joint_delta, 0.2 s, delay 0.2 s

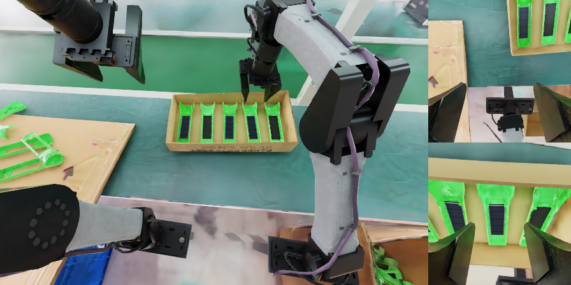R joints 20 135 131 -75 0 11, 435 -41 112, 17 7 -98, 17 -98 -4, 63. L joints 12 86 110 -87 5 9, 277 258 312, 44 1 -90, 3 -100 0, 87. Camera 23 28 549, 46 8 -88, 13 -99 -2

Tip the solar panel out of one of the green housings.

R503511516471502508499
